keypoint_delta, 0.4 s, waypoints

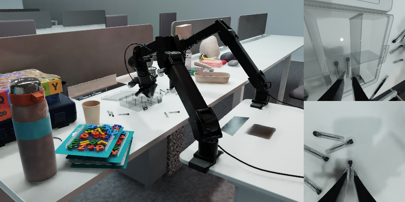R 109 452 1399, -26 97 -5, -18 0 98, 10. L -6 434 1192, 22 93 30, 59 -38 72, 12. Camera 465, 0 36 93, 100 0 0

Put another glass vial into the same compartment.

R500500500498500507501500494 L500490500503498503497501497
